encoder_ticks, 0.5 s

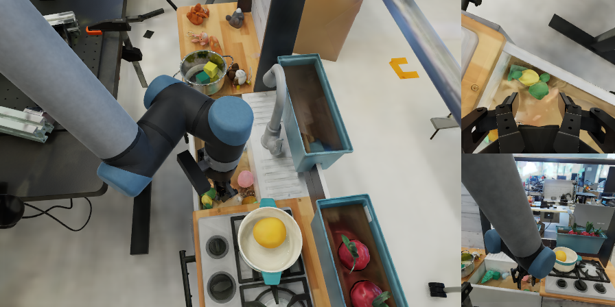R joints -212 -34 99 -149 -96 118, 558 -222 -21, -15 -4 -99, -51 86 5, 52. Camera 580 -488 669, 3 46 -89, 100 -5 1
-364,1660,3173,356,952,3387,52

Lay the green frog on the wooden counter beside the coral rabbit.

-363,1689,3165,336,946,3393,52
